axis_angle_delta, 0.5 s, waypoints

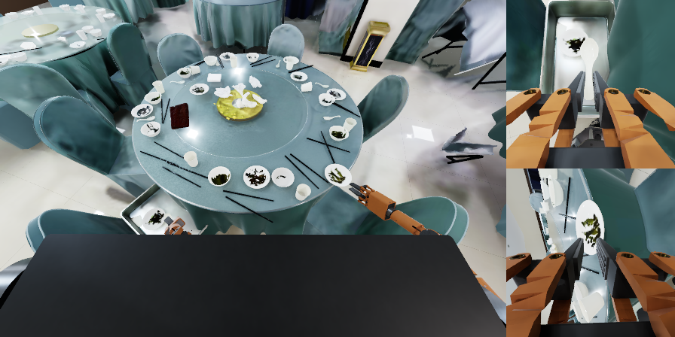R 428 -489 79, 81 23 -54, -52 -14 -84, 19. L 302 407 -94, 34 43 -84, 79 -61 0, 12. Base. Camera 58 -1 823, 54 -1 -84, 0 -100 1

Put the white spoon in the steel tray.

right rotation: -0.93 0.06 0.36 0.1; gripper: 2.0
left position: -2.4 -0.7 -13.0; rotation: 0.17 0.22 0.96 1.0; gripper: 0.0
